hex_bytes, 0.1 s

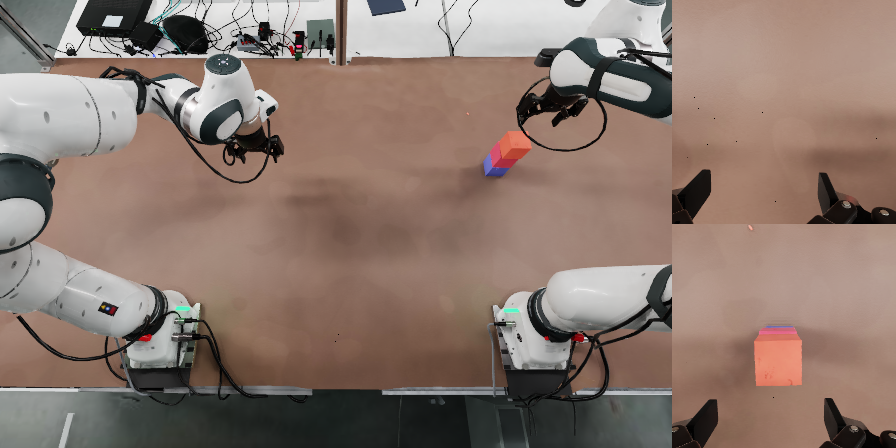R 541 757 586, 0 100 0, 100 0 -1, 90. L -226 854 533, 0 100 -1, 100 0 1, 90. Camera 1019, 0 93 36, 100 0 0

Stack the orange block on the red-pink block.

done
